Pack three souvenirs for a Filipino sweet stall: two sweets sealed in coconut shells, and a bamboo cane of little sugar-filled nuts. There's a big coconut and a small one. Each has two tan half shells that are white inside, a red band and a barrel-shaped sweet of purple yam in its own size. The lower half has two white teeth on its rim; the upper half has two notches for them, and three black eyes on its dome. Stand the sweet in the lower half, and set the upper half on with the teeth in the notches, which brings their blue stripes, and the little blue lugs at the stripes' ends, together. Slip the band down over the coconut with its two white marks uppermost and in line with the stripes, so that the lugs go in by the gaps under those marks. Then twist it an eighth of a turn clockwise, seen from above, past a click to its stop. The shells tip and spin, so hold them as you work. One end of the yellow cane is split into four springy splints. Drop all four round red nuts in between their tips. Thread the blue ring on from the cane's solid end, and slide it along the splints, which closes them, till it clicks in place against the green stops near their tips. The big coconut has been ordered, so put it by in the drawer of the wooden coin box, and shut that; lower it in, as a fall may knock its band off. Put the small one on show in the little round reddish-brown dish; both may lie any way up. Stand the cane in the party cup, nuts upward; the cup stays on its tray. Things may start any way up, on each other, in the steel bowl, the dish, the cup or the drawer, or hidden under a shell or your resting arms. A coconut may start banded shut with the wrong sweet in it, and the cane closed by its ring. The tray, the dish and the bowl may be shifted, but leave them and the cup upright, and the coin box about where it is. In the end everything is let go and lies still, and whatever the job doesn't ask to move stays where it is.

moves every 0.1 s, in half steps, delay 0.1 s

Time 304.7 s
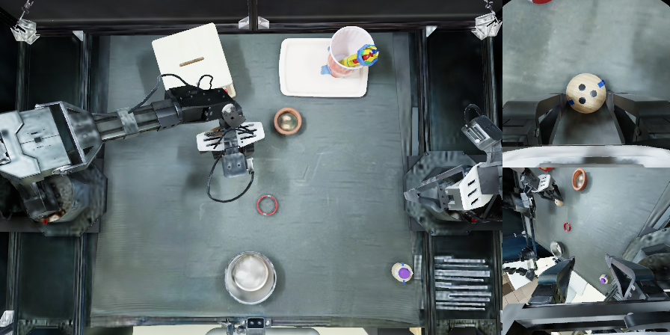C586 R579663253445583498580554526062 L489711276505591458598503519040

R513504440492474458500 L513496496
R515504441500474457500 L510496496
R513504440511474458500 L510496496
R513504440519476459500 L510496496
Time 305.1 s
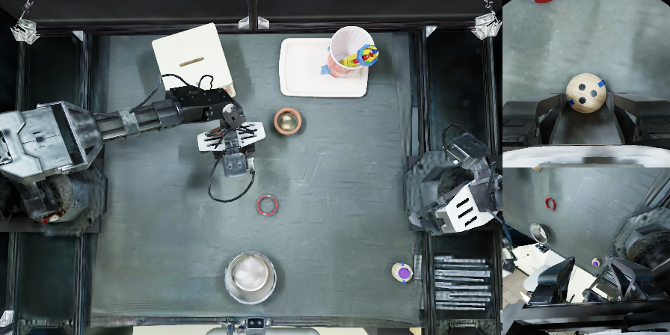C586 R582663242467594489586534537062 L489711276506591458598502519040

R512512436527478468500 L509496498
R511520434533484474500 L504498496
R511536437535490485500 L503496497
R509548441533496492500
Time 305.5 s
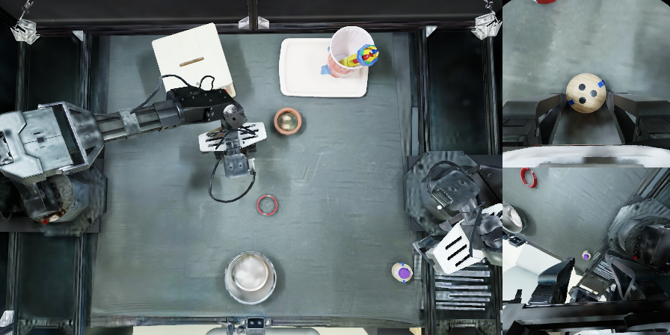C586 R585666230484599501586514550062 L490711275507591459598501518040

R504544456526498499500 L501496499
R504554462521500500500
R505566466521502500500
R509578462521502500500 L501496501
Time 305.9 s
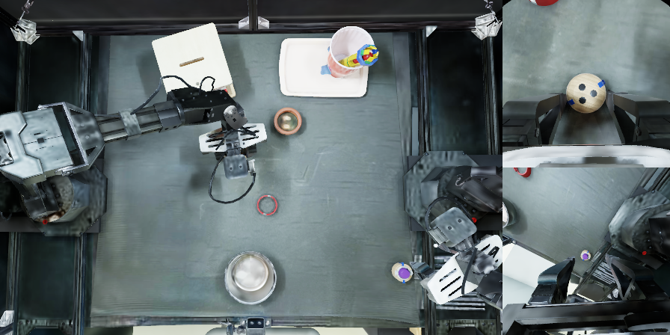C586 R586673221483598512586508551062 L490711275506591459598501518040

R505558479517502501500
R505558479517502501500
R506564476520504501500 L501496501
R507572469520504501500
